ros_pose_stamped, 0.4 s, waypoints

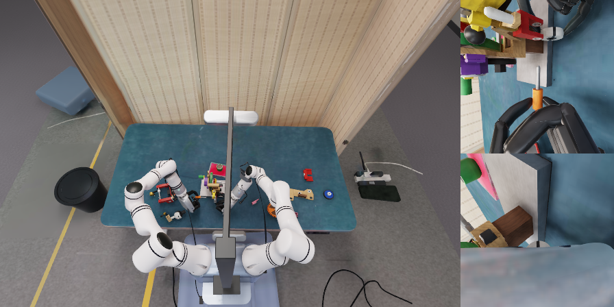R 351 59 45, 63 55 -55, -68 5 -73, 33, tips -25 95 122, -43 122 147, -35 73 84, -48 74 69, -61 80 56. L 354 161 74, 69 -20 -70, -71 3 -71, 13, tips 24 94 109, 52 111 135, 44 73 82, 57 75 69, 70 80 55. Camera -156 -2 1303, 54 -1 -84, -1 -100 1
right_pose: {position: {x: 0.3508, y: 0.0588, z: 0.0448}, orientation: {x: -0.685, y: 0.552, z: -0.082, w: 0.468}}
right_gripper: {position: 0.0332}
right_thumb: {thumb_x: -0.0249, thumb_y: 0.0947, thumb_z: 0.1224}
right_index: {index_x: -0.0428, index_y: 0.1217, index_z: 0.1470}
right_middle: {middle_x: -0.0349, middle_y: 0.0735, middle_z: 0.0839}
right_ring: {ring_x: -0.0476, ring_y: 0.0744, ring_z: 0.0691}
right_little: {little_x: -0.0615, little_y: 0.0805, little_z: 0.0558}
left_pose: {position: {x: 0.3542, y: 0.1612, z: 0.0742}, orientation: {x: -0.613, y: 0.687, z: -0.331, w: 0.207}}
left_gripper: {position: 0.0130}
left_thumb: {thumb_x: 0.0242, thumb_y: 0.0942, thumb_z: 0.1093}
left_index: {index_x: 0.0519, index_y: 0.1111, index_z: 0.1346}
left_middle: {middle_x: 0.0445, middle_y: 0.0732, middle_z: 0.0823}
left_ring: {ring_x: 0.0573, ring_y: 0.0751, ring_z: 0.0686}
left_little: {little_x: 0.0699, little_y: 0.0804, little_z: 0.0545}

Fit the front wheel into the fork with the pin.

right_pose: {position: {x: 0.3531, y: 0.0593, z: 0.0491}, orientation: {x: -0.677, y: 0.566, z: -0.077, w: 0.464}}
right_gripper: {position: 0.0000}
right_thumb: {thumb_x: -0.0253, thumb_y: 0.0940, thumb_z: 0.1234}
right_index: {index_x: -0.0428, index_y: 0.1212, index_z: 0.1469}
left_pose: {position: {x: 0.3544, y: 0.1514, z: 0.0744}, orientation: {x: -0.612, y: 0.689, z: -0.330, w: 0.206}}
left_gripper: {position: 0.0000}
left_thumb: {thumb_x: 0.0244, thumb_y: 0.0941, thumb_z: 0.1096}
left_index: {index_x: 0.0519, index_y: 0.1109, index_z: 0.1345}
